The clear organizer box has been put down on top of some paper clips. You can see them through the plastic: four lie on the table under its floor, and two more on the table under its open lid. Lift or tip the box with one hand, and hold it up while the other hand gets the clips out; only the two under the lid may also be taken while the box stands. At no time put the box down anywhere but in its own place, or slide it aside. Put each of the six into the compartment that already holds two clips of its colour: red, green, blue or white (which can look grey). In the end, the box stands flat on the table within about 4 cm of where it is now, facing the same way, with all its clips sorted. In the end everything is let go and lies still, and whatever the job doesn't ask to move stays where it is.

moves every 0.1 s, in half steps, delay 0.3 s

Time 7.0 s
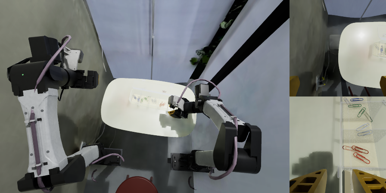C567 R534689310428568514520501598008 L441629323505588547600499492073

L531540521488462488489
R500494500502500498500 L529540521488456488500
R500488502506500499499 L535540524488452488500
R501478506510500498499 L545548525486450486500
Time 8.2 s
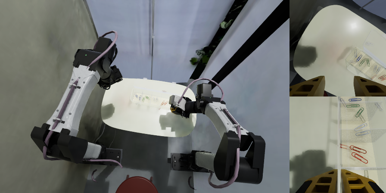C567 R536685309432571517521497598002 L467655332504598522586486549032

R497456599517496507499 L539518536497450493500
R495468586515496506499 L531512533499456496500
R496468590517496505499 L535514534499456496500
R495466596519496505499 L539520533497456495500
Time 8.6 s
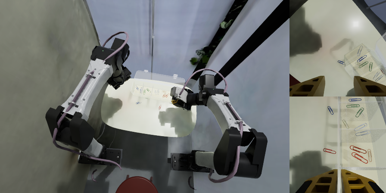C567 R538679322433571521522492597002 L475662335502599514571488569032

R493464584519496505499 L532516527496462497500
R491470582519496507499 L538522528494460497500
R493470586519496507499 L547526534492454497500
R492472590519496507499 L557536535492452497500
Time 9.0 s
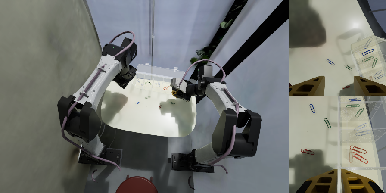C567 R539681334434571522522490597002 L481667338501600510556491582032

R492472580517496507499 L558538531490452496500
R488468561517496507499 L541524523494462497500
R487466555517496507499 L535516522498468498500
R488464551515496506499 L533512521498474498500
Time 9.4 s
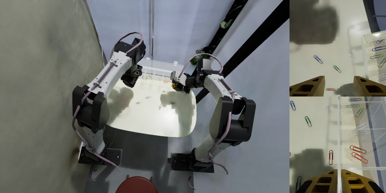C567 R540684345434571524522488597002 L488674342499600503538497592032

R488464551515496506499 L533514521498478498500
R487464543515496506499 L528514517498482498500
R486464536515496506499 L522510516498484498500
R487464534515496508499 L520504515500488498500
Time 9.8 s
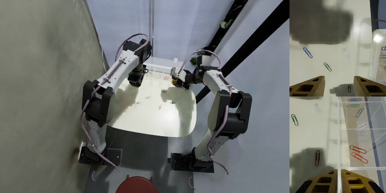C567 R541685351435571525523487597002 L493678345499600501526500597032

R486462536515496508499 L520504515500490498500
R484460536515496508499 L520506513500490498500
R484460536515494506499 L520508513500490498500
R485460534515494506499 L520508511500490498500
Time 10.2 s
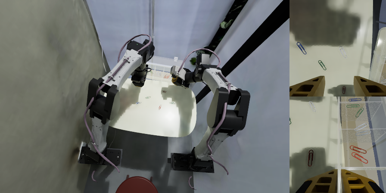C567 R541686353435572525523487596002 L496680346499600499520501598032

R485460530515494508499 L515504510500494498500
R484460522515494508499 L511500510
R485458520515494508499 L509496509
R483458520515494508499 L507496509
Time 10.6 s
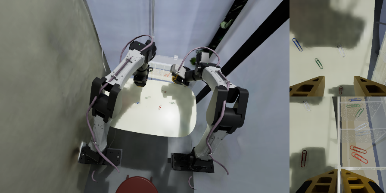C567 R542687356435572526523486596002 L498682346499600498516502599032

R483458520515494508499 L507498507
R483458520515494508499 L507498507
R485460516513494508499 L505498505
R486468510509496507499 L504498503
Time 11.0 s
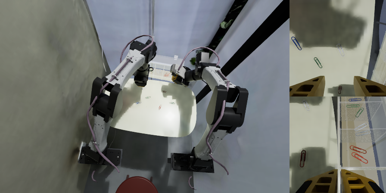C567 R542686356435571526523486596002 L498681347500600498515502599032

R489478504507496505499
R492484501
R496488501
R496490499
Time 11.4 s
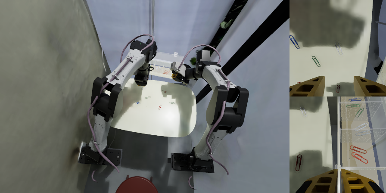C567 R541683358433568528523483596002 L499681348500600499515501599032

R498490500
R498490500
R500492500
R500492500
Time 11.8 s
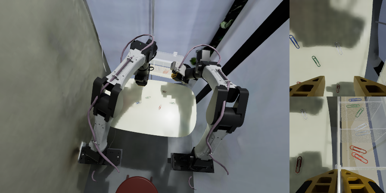C567 R540683358432568528522483596002 L499681347500600499515501599032

R500492500
R500494500
hold
hold
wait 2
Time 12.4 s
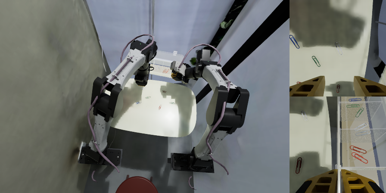C567 R540681358432567529522482596002 L499681347500600499515501599032

L500522500
L500542500
L497558495
L492562487493500505500
L492546487493500503500
L494542487495500503500
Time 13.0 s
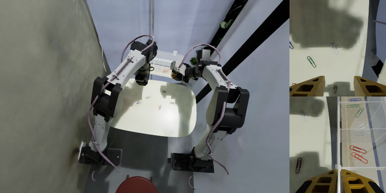C567 R540681358432567529522481596002 L499685349501600501515499599032

L494540489
L492540487
L492534487495500503500
L492532487493498503500
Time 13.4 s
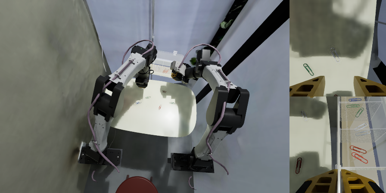C567 R540681358432567529522481596002 L499690349501600500515499599032

L492532489495498503500
L492536489
L492536487495500503500
L490530486493500503500
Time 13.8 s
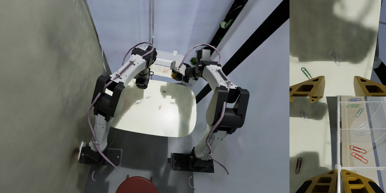C567 R540681358432567529522481596002 L499693349501600501515499599032

L492524487493500503500
L492520489
L492518489
L492516489
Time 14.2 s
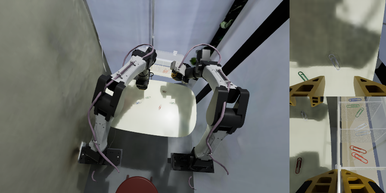C567 R540681358432567529522481596002 L499695349501600500515500599032

L492514489
L493512491
L497506495
L498504498
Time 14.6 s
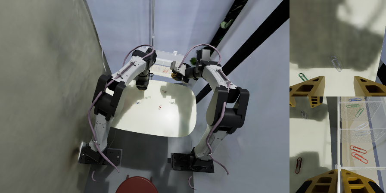C567 R540681358432567529522481596002 L499696348500600499515501599032

hold
hold
hold
hold
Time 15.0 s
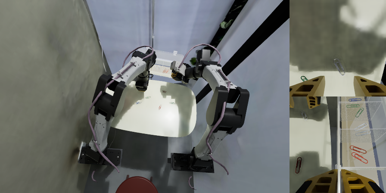C567 R540681358432567529522481596002 L499697347500600498515502599032

L502510500502500500504
L506518499
L505516497
L505516495
L505518497
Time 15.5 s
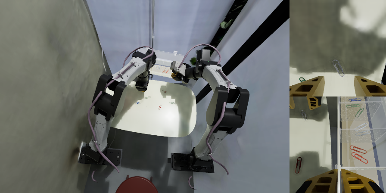C567 R540681358432567529522481596002 L499699347500600499515501599035

L505520497498498502500
L505522497
L505520497
L505518497
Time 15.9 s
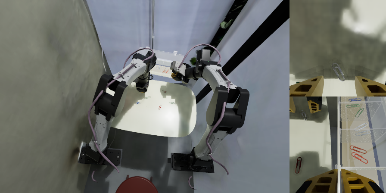C567 R540681358432567529522481596002 L499701347500600499515501599035

L503512494
L503506494
L503502496
L503502496
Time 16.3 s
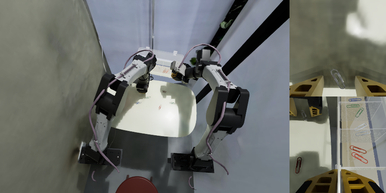C567 R540681358432567529522481596002 L499704347500600498514502599035

L503502496
L503502496
L505502497
L505502497
L505502497500498502471
L503502496500498502471
L503502496500500502489
hold
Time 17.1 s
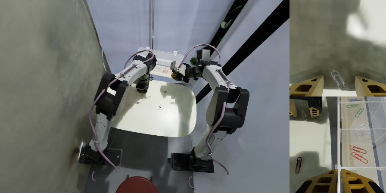C567 R540681358432567529522481596002 L499704347500600498514502599018

hold
hold
hold
hold
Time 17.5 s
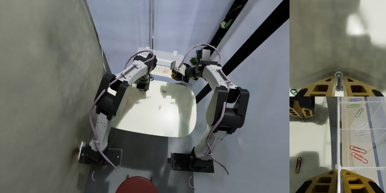C567 R540681358432567529522481596002 L500704347500600498514502599007

L500474500502500498500
L500446502505502495500
L501418504512504488500
L508390511519506481500
L510376516524508475500
R504500488 L512372514527510472500
R506500477 L513380510525512471500
R509496471 L511390510522510473500
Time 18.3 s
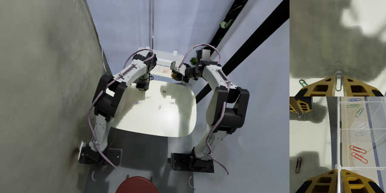C567 R540682358432567529522481596002 L501695347504600502515497599007

R513484472 L515388519525510471500
R515476472508500499499 L521386523527510472500
R514478478508500499499 L519402523524510475500
R518482478506502499499 L529400533526510474500
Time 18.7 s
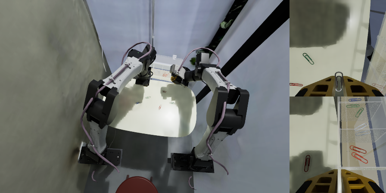C567 R540684353432568526521485597002 L503682347514598511518486597007

R520484477506502501499 L542394543531510472500
R519486483 L551398550531508472500
R515484494 L555412549528508474500
R512484502 L553438547524508477500
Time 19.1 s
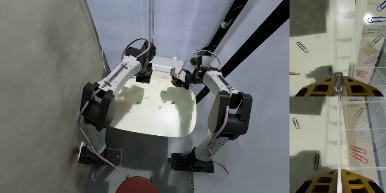C567 R540683348432569526520484597002 L507676350523596517520478596007

R512484502 L551462538519508483500
R512484504 L538478526510506487500
R512484504 L531484521507504491500
R508486503 L527478524509504491500
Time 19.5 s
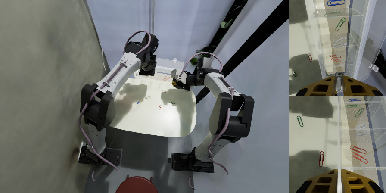C567 R541683347432569526520484597002 L514668358532590528519465592007

R502490500 L527474524509504491500
R500494500 L523474522509502491500
L521474520507502491500
L519476519507502491500
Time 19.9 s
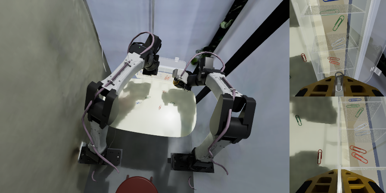C567 R542682347432568528521482596002 L517671360533590527520465591007

L519478519507502491500
L519480519507502491500
L518476515507502491500
L516470513507502491500
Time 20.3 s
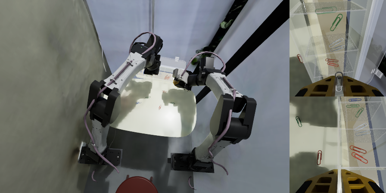C567 R542681347432567528521481596002 L518673361533590528520465591007

L512466512507502491500
L512466512507502491500
L512466512507502491500
L512466512507500491500
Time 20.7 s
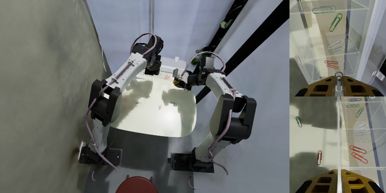C567 R542681347432567528521481596002 L519674361533590528520465591007

L509470509507500493500
L505480505
L502484502
L500486502
L500488502
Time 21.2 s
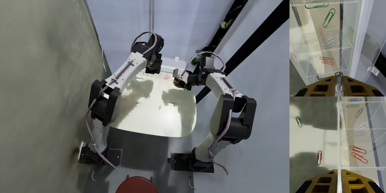C567 R542681347432567528521481596002 L520672363536589529519462590007

L500488502
L500490500
L498490500
L498492500
L498492500
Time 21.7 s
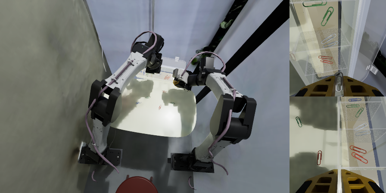C567 R542681347432567528521481596002 L521671363536588530519461590007

L498494500
L498494500
L498494500
L498494500
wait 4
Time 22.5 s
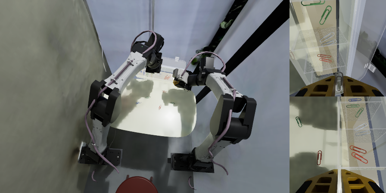C567 R542681347432567528521481596002 L521670363537588531519461590007

L504520499495500503500
L510538498493502505500
L512554498489502506500
L515568496487502508500
L513576496484500510500
L509580493484500510500
L507570495486500510500
L505564495487500508500
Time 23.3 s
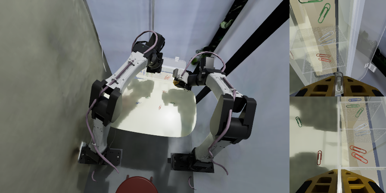C567 R542681347432567528521481596002 L522673363536589529520462590007

L505562495489500508500
L505558497489500508500
L505558495489500508500
L503560494489500508500
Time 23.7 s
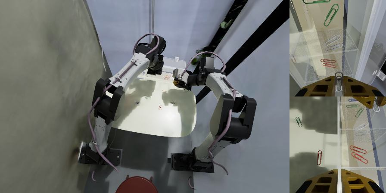C567 R542681347432567528521481596002 L523677363535590526520465592007

L503562494489500508500
L503558494489500508500
L501554494491500507500
L503548496491500507500
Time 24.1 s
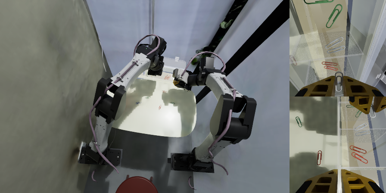C567 R542681347432567528521481596002 L523679362534591525521467592007

L501546494491500507500
L501546496491500507500
L501546496491500507500
L501540496493500505500
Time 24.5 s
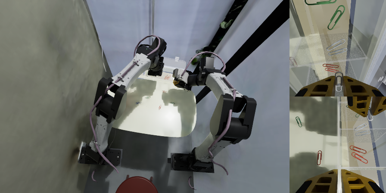C567 R542681347432567528521481596002 L523680362534591525521467592007

L501522496
L500508498
L498504500
L498504500
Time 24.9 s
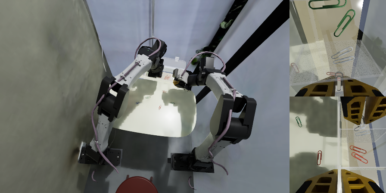C567 R542681347432567528521481596002 L524685362532592521522471593007

L498504500
L498504500
L498504500
L498504498
L498504498
L498504498
L498504498
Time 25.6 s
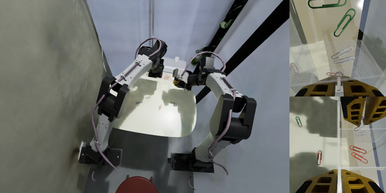C567 R542681347432567528521481596002 L524685362532592522521471593007

L498504498
L498504498
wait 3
L498502500500500502507
L498500500500500502507
L500500500500500500505
hold
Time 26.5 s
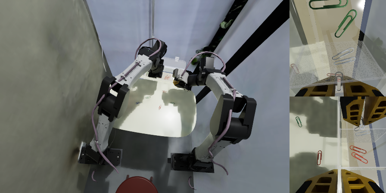C567 R542681347432567528521481596002 L523685362531593521521471593009

hold
hold
L498484500502502498500
L498468502505500497500
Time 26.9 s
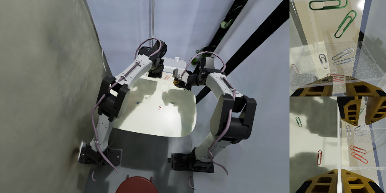C567 R542681347432567528521481596002 L523685362531593522521471593013

L495448503509500493500
L493426505513500492500
L477414490515506494500
L463404476515512496500
L456416469518528503500
